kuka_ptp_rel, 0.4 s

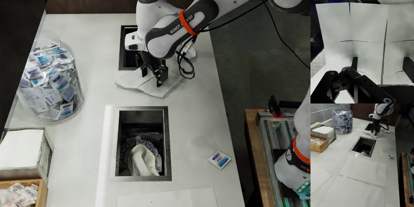R joints -58 25 24 -117 -13 139 -75, 485 -333 7, -1 3 -100, -74 67 3, 74. Camera 442 521 901, 2 -64 -77, -100 -4 0

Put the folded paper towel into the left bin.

PTP_REL {A1 -0.09, A2 -0.05, A3 0.13, A4 -0.13, A5 -0.36, A6 0.15, A7 0.37}
GRIP(75.0)
